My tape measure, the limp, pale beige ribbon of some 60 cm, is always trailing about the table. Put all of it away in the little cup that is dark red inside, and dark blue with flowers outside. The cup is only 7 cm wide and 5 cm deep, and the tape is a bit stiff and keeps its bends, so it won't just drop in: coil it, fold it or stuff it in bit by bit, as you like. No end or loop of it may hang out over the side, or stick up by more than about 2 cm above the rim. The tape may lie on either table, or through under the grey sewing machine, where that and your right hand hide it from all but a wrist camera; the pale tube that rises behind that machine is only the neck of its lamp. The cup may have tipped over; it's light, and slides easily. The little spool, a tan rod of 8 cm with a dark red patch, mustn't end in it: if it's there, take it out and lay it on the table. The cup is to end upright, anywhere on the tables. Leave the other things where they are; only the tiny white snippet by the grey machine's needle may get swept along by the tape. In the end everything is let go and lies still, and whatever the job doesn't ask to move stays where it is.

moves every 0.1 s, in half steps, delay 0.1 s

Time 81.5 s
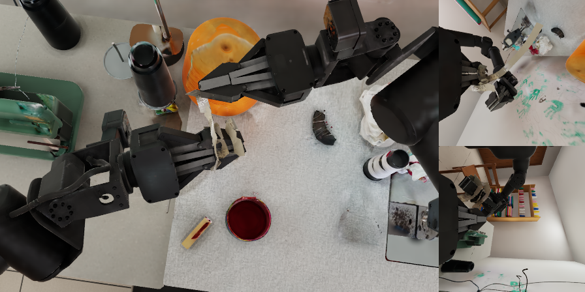C579 R497644292403500475475500597000e596658234 L509648276597500525482430569003e392663207

hold
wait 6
R502524500501500494520
R504550499504500485520
R506560487503498483512
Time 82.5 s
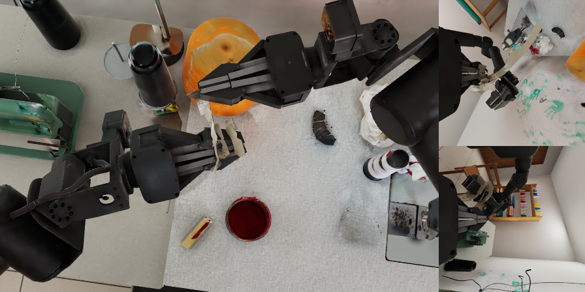C579 R497648292403503475475500597009e597658234 L509648276597499525482430569003e392663207

R508556474504498485500
R507546460504500485489
R506538450504500485489
R504524440504498487487
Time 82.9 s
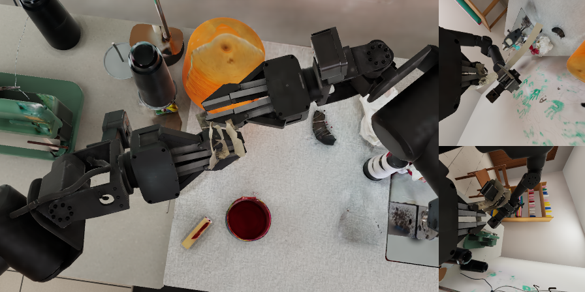C579 R499659285404517476475500597006e602659229 L510648276597500525482430569003e392663207

R501516437503498491494
R505506436e530508460
R509502434
R511496435
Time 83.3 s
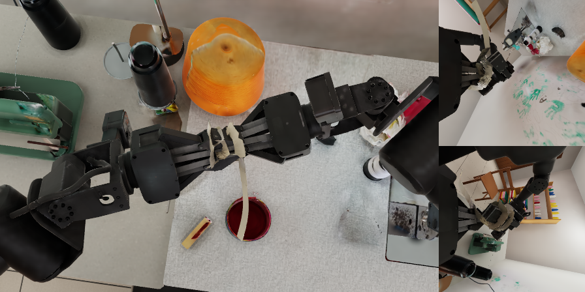C579 R500661273405521475475500597000e608659222 L510647276597499525482430569003e392663207

R509496435
R501482435
R494466440 L499500504
R491446459
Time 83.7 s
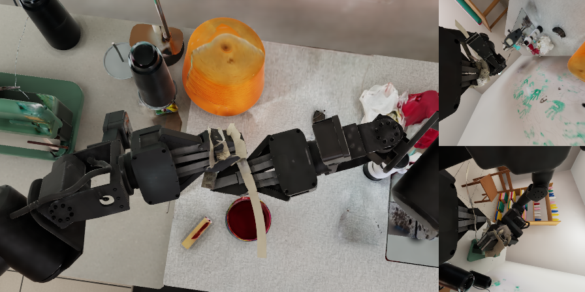C579 R501659262405521475475501597000e613658217 L510647276597499525482429569003e392663207

R489436473
R490426490
R491424497e487490531
R487426517e475494543
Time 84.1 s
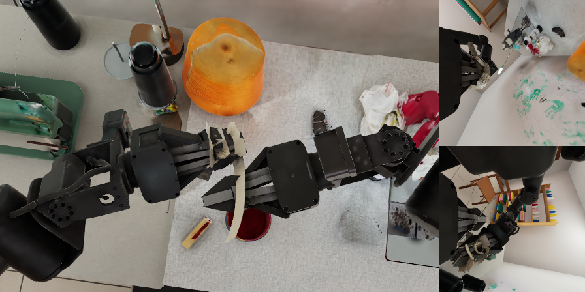C579 R499645257406521475475502597000e614655220 L510647276597499525482429568003e392663207

R483430531
R482452548
R481470556
R480486558
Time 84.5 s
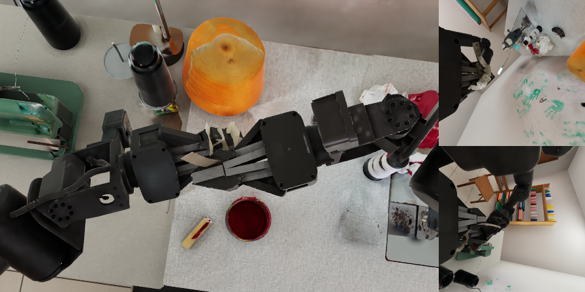C579 R496637264405521475475501597000e609653227 L510647276597499525482429568003e392663207

R480492560
R480496560
R480498560
R483512554499500506500
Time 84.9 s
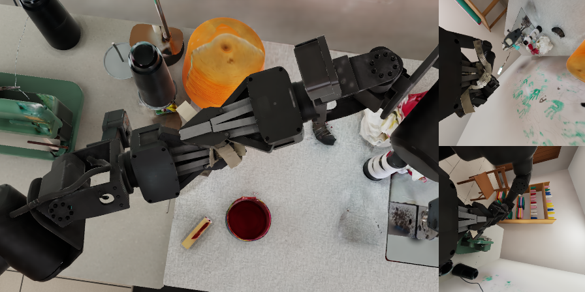C579 R492636276405521475475501597000e602652235 L510648276597500525482430569003e392663207

R484524549498500511500
R487544533494500511500
R491554518494500513500
R497562507496500511500e479544475
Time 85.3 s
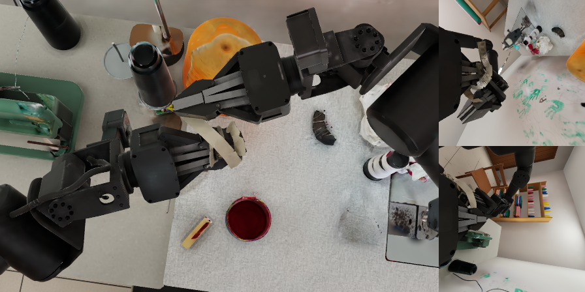C579 R490642285404514475475500597000e597655236 L510647276597500525482430569003e392663207

R498566500497498507500
R500558488495498509500
R503556481494500513500
R508546464495500509500
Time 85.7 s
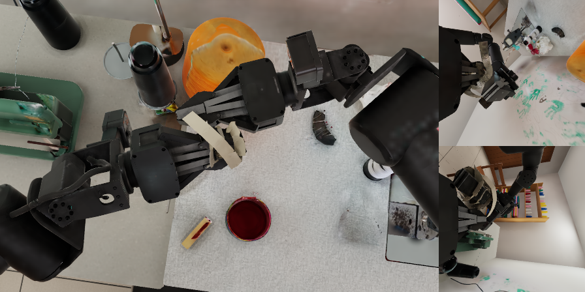C579 R490654284403507475475499597000e595663231 L510648276597500525482430569003e392663207

R512538451497500505500
R514516443
R516508438
R518498438
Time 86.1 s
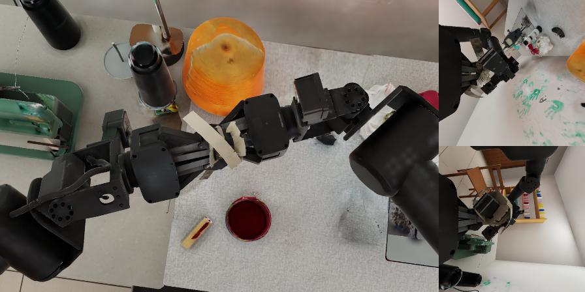C579 R492660275403504475475500597000e599667222 L510648276597500525482430569003e392663207

R516496438
R516486440e527504455
R516478440e527502457
R513456455
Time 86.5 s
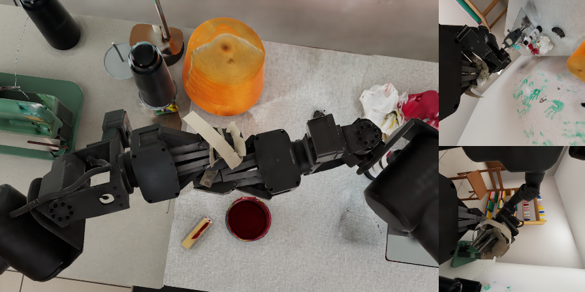C579 R496658261403504475475500597000e606667213 L510647276597500525482430569003e392663207

R509442470
R504428487
R502424498
R500452502
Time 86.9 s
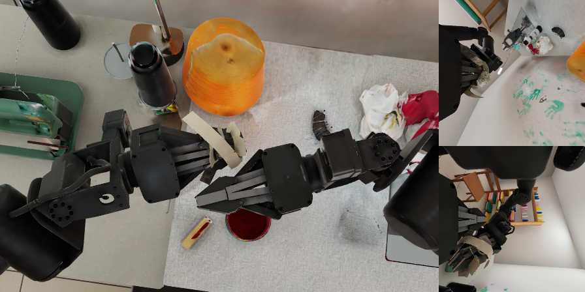C579 R497646257403503475475502597000e609665212 L510647276597500525482430569003e392663207

R500480502
R500496500
R500496500
R500496500
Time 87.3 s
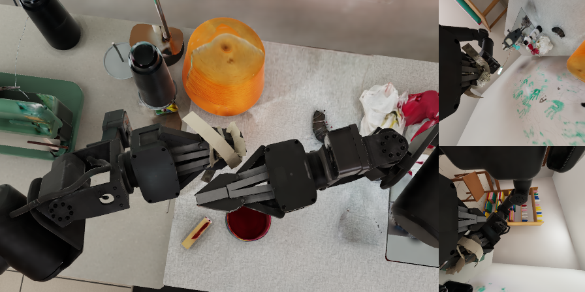C579 R497644257403504475475501597000e610664214 L510647276597500525482430569003e392663207

R500496500
hold
hold
hold
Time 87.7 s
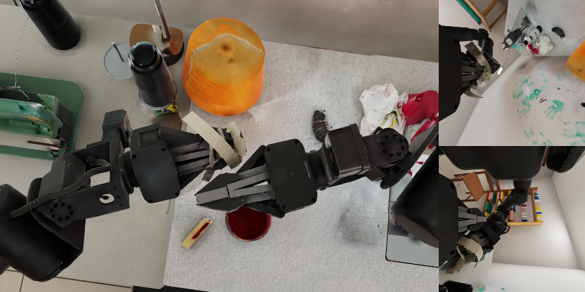C579 R497644257403504475475501597000e610664214 L510647276597500525482430569003e392663207

hold
hold
hold
hold
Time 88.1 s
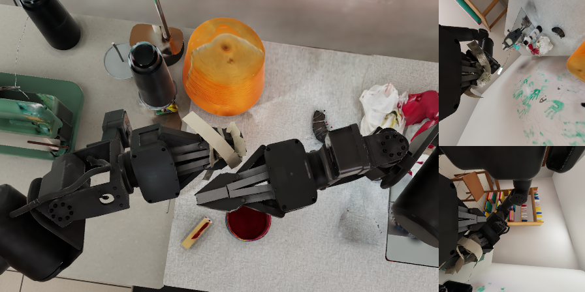C579 R497644257403504475475500597000e610664214 L510647276597500525482430569003e392663207

hold
hold
hold
hold
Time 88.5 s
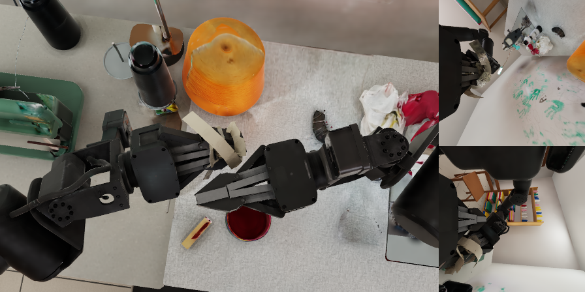C579 R497643257403503475475500597000e610664214 L510647276597500525482430569003e392663207

hold
hold
hold
hold
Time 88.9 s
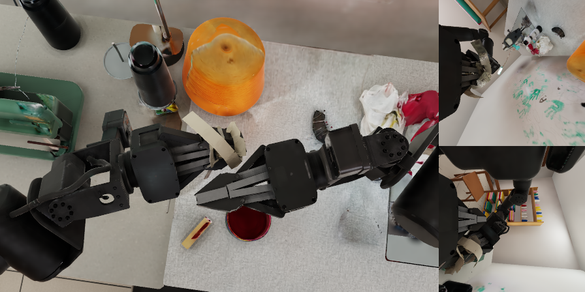C579 R497643257403503475475500597000e610664214 L510647276597500525482430569003e392663207

hold
hold
hold
hold
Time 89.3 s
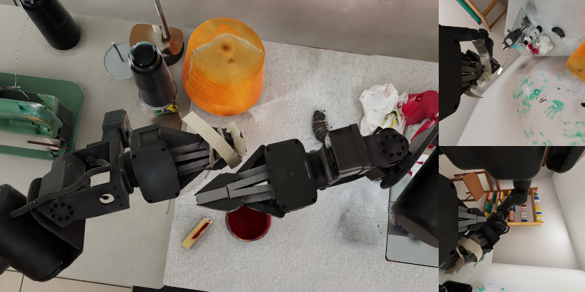C579 R497643257403503475475500597000e610664214 L510647276597500525482430569003e392663207

hold
hold
hold
hold
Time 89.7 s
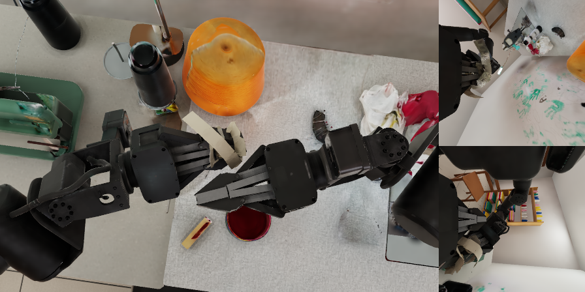C579 R497643257403503475475500597000e610664214 L510647276597500525482430569003e392663207

hold
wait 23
R521482502
R543464505
R571450510502504498514
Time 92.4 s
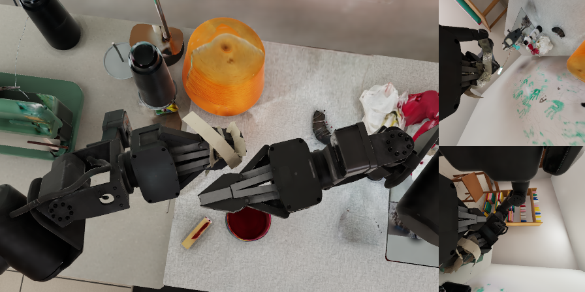C579 R501640257403503474474501597000e613661213 L510647276597500525482430569003e392663207

R585442510502508498506
R581452510502512500507
R568466506500514500500
R563474503498516500510
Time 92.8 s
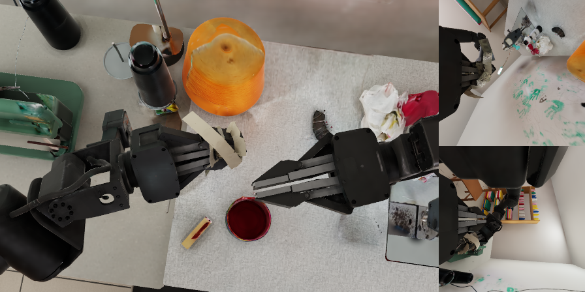C579 R514630259402502479479500598006e621654208 L510647276597500525482430569003e392663207

R564476505500518500508
R564478505500518500512e532468440
R563476503500518500509e530464440
R539488501498510500506
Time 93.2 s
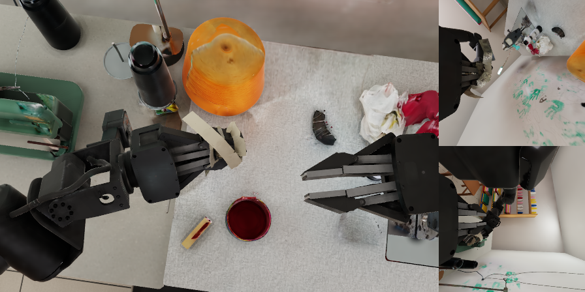C579 R527623259400501491491500600018e628647197 L510647276597500525482430569003e392663207

R533492502498510498509
R539488501498510500508
R541488503500510498505
R523496502498506498500
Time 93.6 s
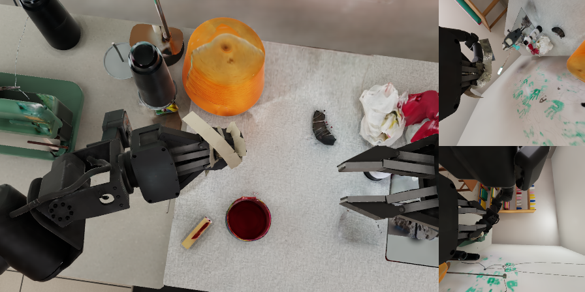C579 R536620260400500499499500600028e632641189 L510647276597500525482430569003e392663207

R518496501500506500508
R520494501500506500508
R520496501498506498505
R516498501
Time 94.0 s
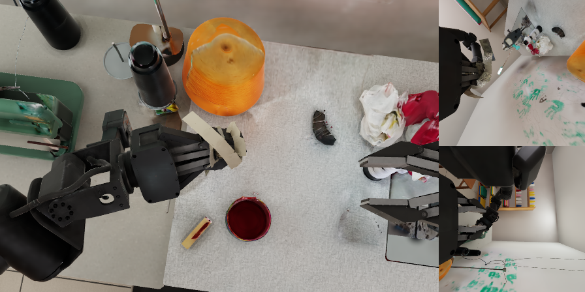C579 R539618260400500502502500600035e633639185 L510647276597500525482430569003e392663207

R514498502498504500500
R514498502
R514498502500504500500
R513496502
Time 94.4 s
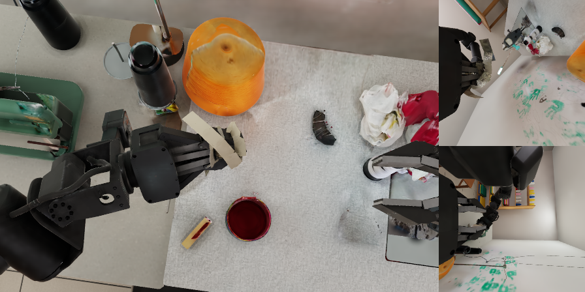C579 R542617260400500504504500600035e633638183 L510647276597500525482430569003e392663207

R508500501
R504502501
R502504502
hold
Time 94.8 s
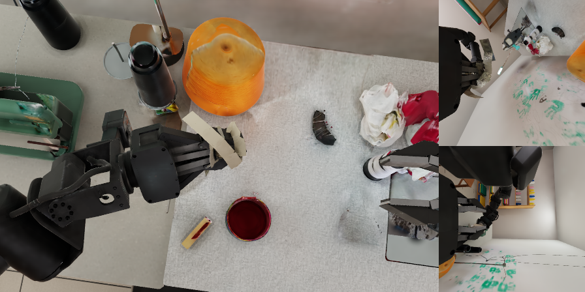C579 R543617260400500505505500600035e633639182 L510647276597500525482430569003e392662207

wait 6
L502508498499500504498
L501514496497500509498
L505522491497500517498e472458523
L504526489496500521498e467446532
L505526485496502521498
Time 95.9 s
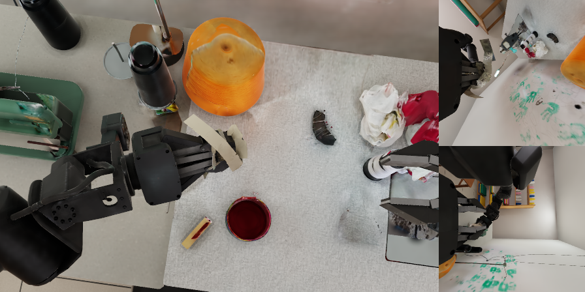C579 R543617260400500505505500600035e633639182 L510651276596508526487430570003e389658209

L506526487495502519498
L506526487496502521498e485464531
L506524489496502521498e486460537
L506524489496502521498
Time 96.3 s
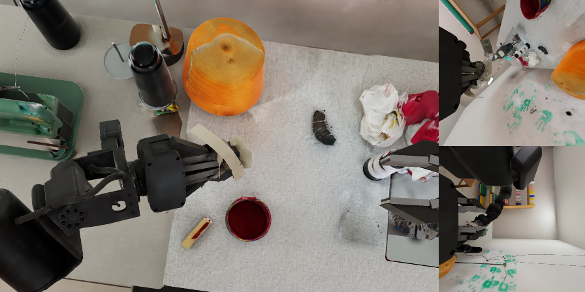C579 R543617260400500505505500600035e633639182 L511657273594523525498432573003e386652214

L506524487496500521498
L506522487496500521498e504486532
L506522487495502519498e505484538
L504524489498502521498
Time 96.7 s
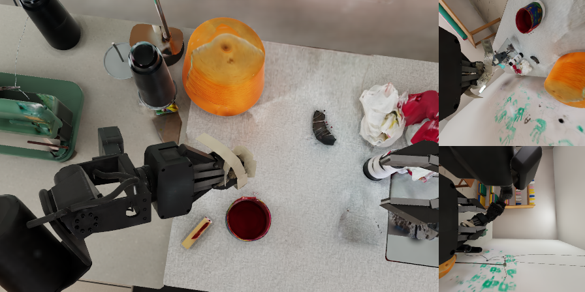C579 R543617260400500505505500600035e633639182 L511662271589538524508435576003e387649220

L506524489496502521498
L508522488495502519498
L508522488495500519498e516490548
L508522486495500519498e517484554
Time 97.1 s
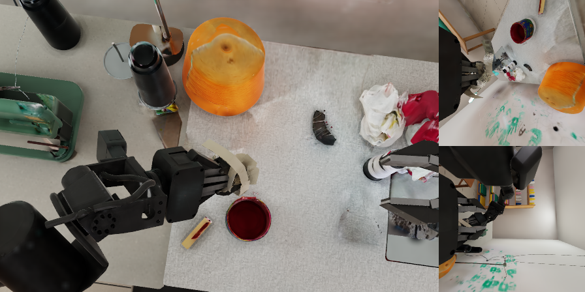C579 R543617260400500505505500600035e633639182 L512668269582553522517440578003e390651227

L506520489498502521498
L508522488497502519498
L508524488495502519498
L506524487495502519498e533480559
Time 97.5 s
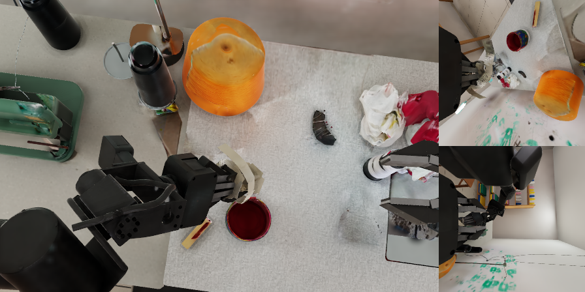C579 R543617260400500505505500600035e633639182 L513674267574565520526446580003e396650237

L508522488495502519498e534470565
L505522493498502523498
L507524491496502521498
L505526491496502521498
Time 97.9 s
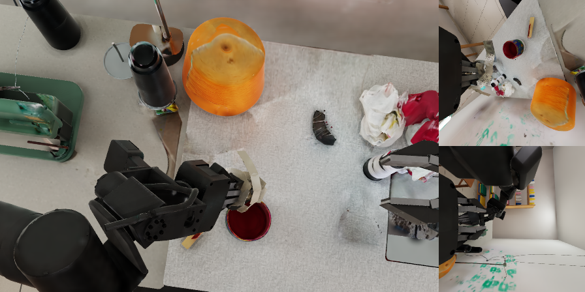C579 R543617260400500505505500600035e633639182 L514679265563576516534454582003e404647249

L505526491496500521498e548470555
L505526493496500521498e552466554
L504520499498500521498
L505524495496500521498
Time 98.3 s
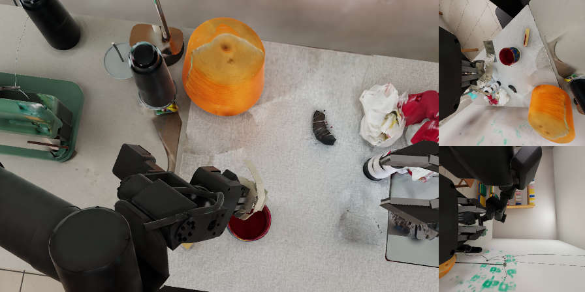C579 R543617260400500505505500600035e633639182 L514685262550586513540464584003e415643259

L505526491495502519498
L503516495498500513498e532482523
L501514496498500513498e532482521
L502512500498500514498
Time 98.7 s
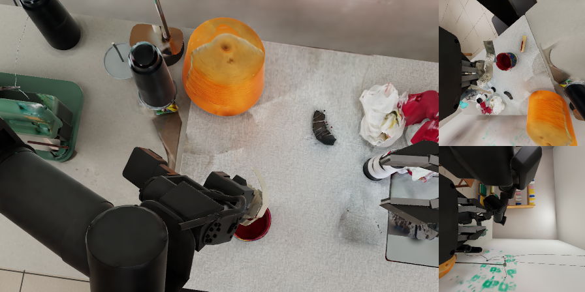C579 R543617260400500505505500600035e633639182 L515689261540591510544471585003e424640265

L502516498496500513498
L502514502498498513498
L502514500498498513498
L505508505500500510498
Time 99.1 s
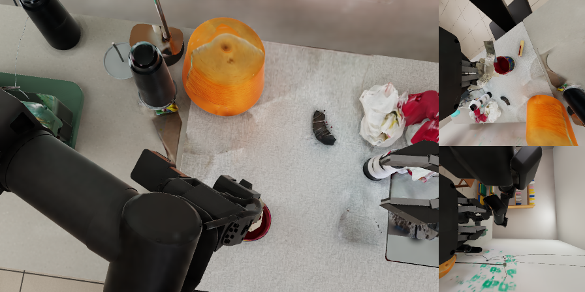C579 R543617260400500505505500600035e633639182 L515692259533594508547477585003e430636269

L502510502499500508498
L500512498498500511498
L500510500497498509498
L500508502499498508498
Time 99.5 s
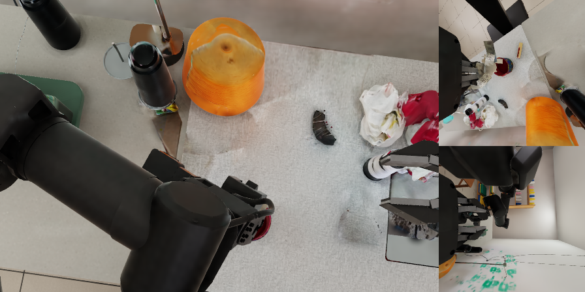C579 R543617260400500505505500600035e633639182 L516694258527596506548481585003e436632271

L500508500499500508498e522478508
L502508502499500508498
L502508502499500506498
L500508500499500506498
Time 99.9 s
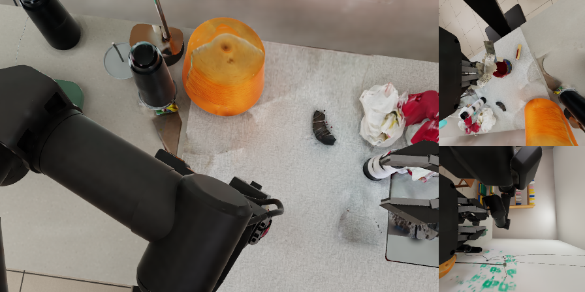C579 R543617260400500505505500600035e633639182 L516696258521598505549485586003e440628273

L500508498497498507498e519470507
L500510498497498509498e522464508
L501508506501500508498
L502508502499500508498
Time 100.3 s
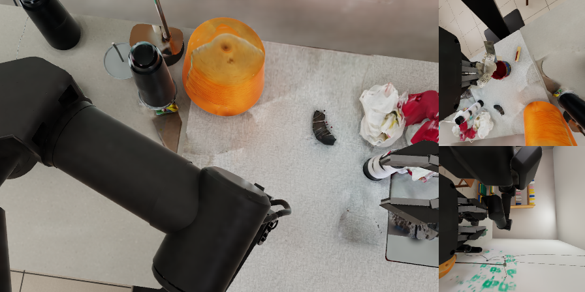C579 R543617260400500505505500600035e633639182 L516698257517599504550488586003e444625274

L502508500497500507498
L500504500e511474504
Le507476503
L499500506
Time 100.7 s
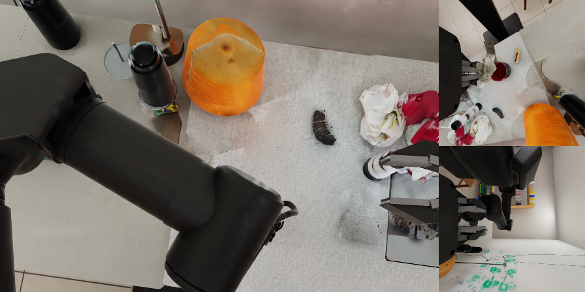C579 R543617260400500505505500600035e633639182 L516699256513599502550491586003e446622274

hold
hold
hold
hold
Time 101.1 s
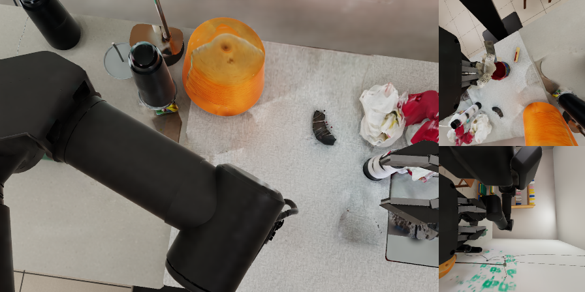C579 R543617260400500505505500600035e633639182 L516699257513599503550491586003e447620274

L509482507
L519466515
L524470520
L519486517e516446501
L514496512e516444499
